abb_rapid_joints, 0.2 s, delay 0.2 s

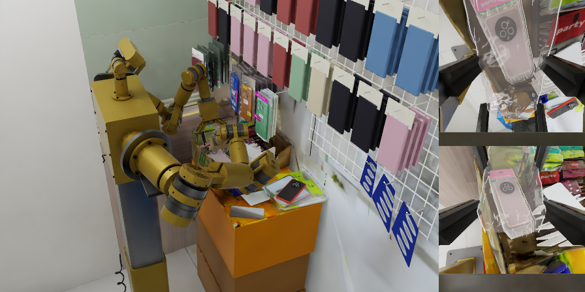R joints -31 98 27 -63 46 56 -10, 382 211 144, 21 68 -71, 98 -16 14, 90. L joints 41 90 -66 -108 -31 140 -140, 396 289 135, 13 -13 -98, 98 -15 15, 83. Camera -265 -1390 1348, 31 76 -56, 93 -38 0
T_ROB_R: MoveAbsJ [-31.0,97.6,27.1,-62.9,46.0,56.1,-9.6], vmax, fine, tool0;
T_ROB_R: g_MoveTo 89.8;
T_ROB_L: MoveAbsJ [40.7,89.6,-65.7,-107.8,-31.0,140.1,-140.4], vmax, fine, tool0;
T_ROB_L: g_MoveTo 82.6;

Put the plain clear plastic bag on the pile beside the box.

T_ROB_R: MoveAbsJ [-31.2,98.1,27.2,-61.9,45.9,55.6,-9.9], vmax, fine, tool0;
T_ROB_R: g_MoveTo 90.8;
T_ROB_L: g_MoveTo 75.9;
